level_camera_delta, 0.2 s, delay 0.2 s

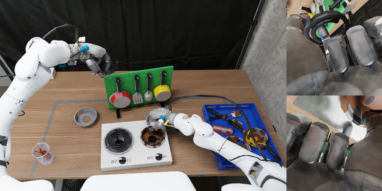R 33 958 626, -26 97 -4, 18 0 -98, 22, tips -61 -148 231, -57 -176 231, -30 -144 134, -9 -147 130, 10 -154 122. L -155 608 656, 13 99 -2, 17 0 99, 15, tips -57 156 221, -58 182 223, -30 153 127, -9 155 123, 10 161 115. Camera 1013, 0 75 66, 100 0 0

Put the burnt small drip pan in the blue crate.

R500500500500500500478t505491496i504509496m500500500 L500500500500500500485t500500500i500500500r500500500
